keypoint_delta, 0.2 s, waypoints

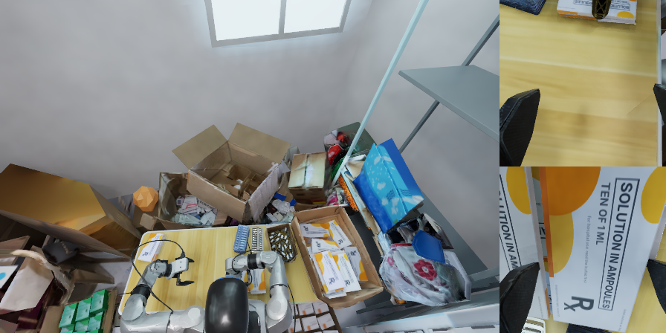R -79 1090 251, 16 99 0, -98 16 -8, 81. L -294 971 238, 70 71 12, 17 -1 -98, 81. Camera 1125, -2 74 67, 100 3 0

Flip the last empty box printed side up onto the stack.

R505495499505500498496501497 L500500500500500495499500504
